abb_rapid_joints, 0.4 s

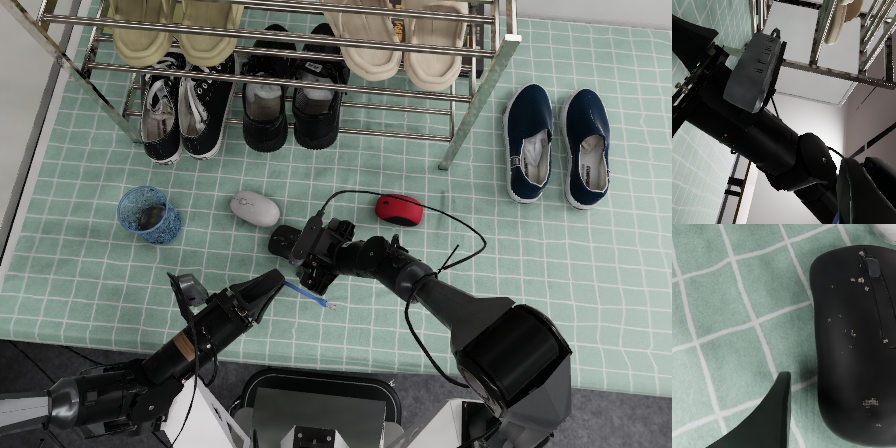R joints 43 113 -56 67 17 -89, 274 36 23, 20 53 -82, 94 -35 0, 84. L joints -74 59 -8 -42 -52 -72, 187 74 215, 73 -67 -10, 16 3 99, 6. Camera 75 -18 869, 30 2 -95, 10 -100 1
T_ROB_R: MoveAbsJ [43.4,113.1,-56.4,67.4,17.1,-89.1], vmax, fine, tool0;
T_ROB_R: g_MoveTo 84.4;
T_ROB_L: MoveAbsJ [-73.7,58.7,-8.1,-41.7,-51.9,-71.6], vmax, fine, tool0;
T_ROB_L: g_MoveTo 5.7;

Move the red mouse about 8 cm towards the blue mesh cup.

T_ROB_R: MoveAbsJ [37.5,101.9,-53.0,49.6,25.0,-74.9], vmax, fine, tool0;
T_ROB_R: g_MoveTo 80.1;
T_ROB_L: g_MoveTo 0.0;
